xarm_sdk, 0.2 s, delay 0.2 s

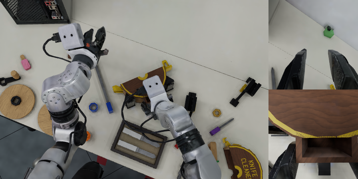R 363 2 31, 36 36 -86, 71 -71 0, 56. L 423 194 243, 93 13 -33, 29 -84 47, 31. Camera 105 -38 942, 28 11 -95, 37 -93 0
right.set_servo_cartesian([363.3, 2.3, 31.0, 179.8, -30.4, 45.2])
right.set_gripper_position(581)
left.set_servo_cartesian([423.2, 193.6, 243.2, 125.4, -55.1, 67.9])
left.set_gripper_position(319)

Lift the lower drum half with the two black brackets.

right.set_servo_cartesian([361.7, -1.5, 48.5, 179.7, -30.4, 46.2])
right.set_gripper_position(162)
left.set_servo_cartesian([422.2, 193.3, 239.9, 123.9, -54.5, 64.3])
left.set_gripper_position(437)
